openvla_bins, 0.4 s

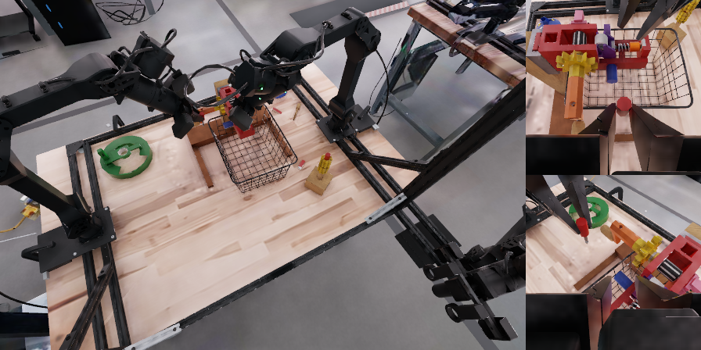R -78 -183 684, -66 15 73, 31 -84 45, 20. L -174 -158 676, 58 18 79, 38 80 -46, 11. Camera 774, 1 -50 -87

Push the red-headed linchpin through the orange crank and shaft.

128 128 128 128 128 128 62 124 105 129 143 131 122 0
